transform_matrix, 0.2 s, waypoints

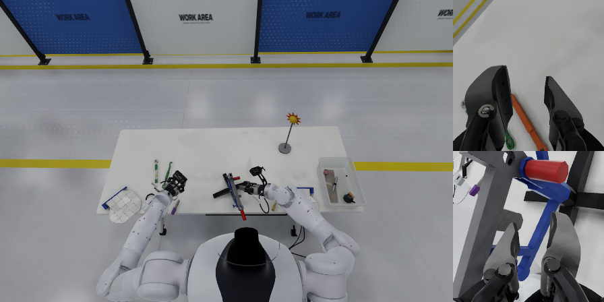R 470 -16 137, 37 82 -44, 54 -57 -62, 28. L 501 298 174, 85 -35 -39, -51 -73 -45, 31. Camera -94 26 1335, 55 3 -84, 2 -100 -3
right matrix: 0.756 0.543 0.365 0.470 0.012 -0.569 0.822 -0.016 0.655 -0.617 -0.437 0.137; gripper: 0.028
left matrix: 0.129 -0.514 0.848 0.501 -0.583 -0.731 -0.355 0.298 0.802 -0.449 -0.394 0.174; gripper: 0.031

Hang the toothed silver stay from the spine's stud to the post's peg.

right matrix: 0.839 0.424 0.341 0.467 -0.077 -0.528 0.846 -0.017 0.538 -0.736 -0.410 0.124; gripper: 0.030
left matrix: 0.279 -0.471 0.837 0.507 -0.531 -0.802 -0.274 0.323 0.800 -0.368 -0.474 0.173; gripper: 0.032
